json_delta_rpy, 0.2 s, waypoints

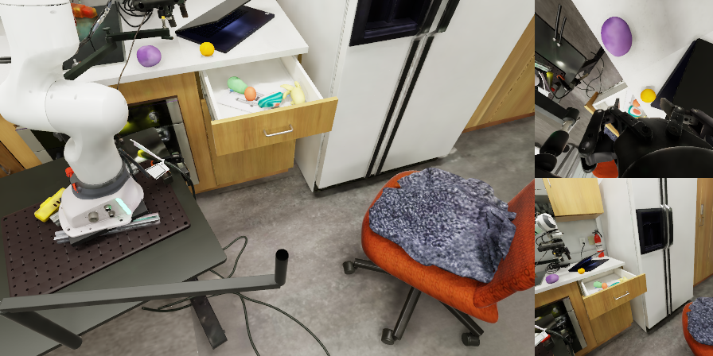R 407 452 283, 9 -21 -97, 70 70 -9, 87. Camera 84 -683 829, 32 54 -78, 86 -51 0

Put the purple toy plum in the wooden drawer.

{"arm": {"position": {"x": -33.9, "y": 14.5, "z": -7.0}, "rotation": {"roll": 0.5, "pitch": -2.5, "yaw": -1.1}}}
